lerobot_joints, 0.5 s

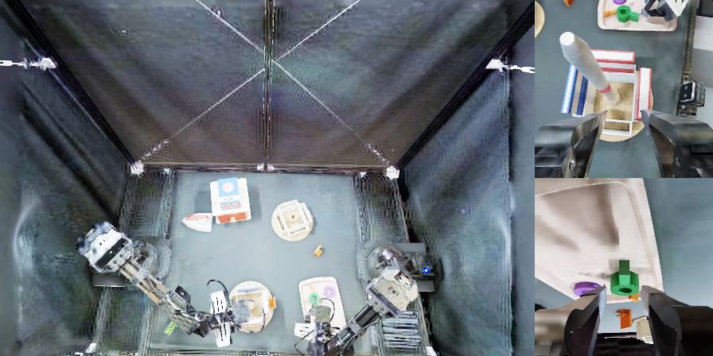R joints 46 27 9 -23 87 153, -182 -186 53, 63 -8 -77, 14 99 1, 30. L joints -37 3 18 30 53 -64, -187 85 165, 13 -50 -86, -98 -21 -3, 37. Camera -224 9 1256, 44 -1 -90, 1 -100 2
{"right_j1.pos": 46.0, "right_j2.pos": 27.3, "right_j3.pos": 8.9, "right_j4.pos": -22.6, "right_j5.pos": 86.7, "right_j6.pos": 153.0, "right_grip.pos": 49, "left_j1.pos": -36.9, "left_j2.pos": 2.9, "left_j3.pos": 17.7, "left_j4.pos": 30.2, "left_j5.pos": 53.4, "left_j6.pos": -64.3, "left_grip.pos": 61}

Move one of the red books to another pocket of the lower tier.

{"right_j1.pos": 46.0, "right_j2.pos": 27.3, "right_j3.pos": 8.9, "right_j4.pos": -22.6, "right_j5.pos": 86.7, "right_j6.pos": 153.0, "right_grip.pos": 49, "left_j1.pos": -36.2, "left_j2.pos": 6.3, "left_j3.pos": 15.3, "left_j4.pos": 28.1, "left_j5.pos": 49.2, "left_j6.pos": -59.8, "left_grip.pos": 62}
